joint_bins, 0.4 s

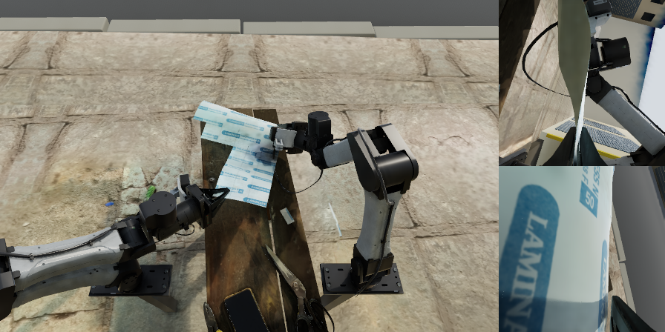R joints 15 115 52 35 -24 -70, 461 -112 64, 67 61 -43, 63 -15 76, 38. L joints -58 47 12 23 -5 -104, 178 55 173, 59 -78 -21, 30 -2 95, 3. Camera -180 -7 873, 53 0 -85, -1 -100 0

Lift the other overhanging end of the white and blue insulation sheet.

127 126 126 127 127 127 101 130 130 126 132 132 128 0
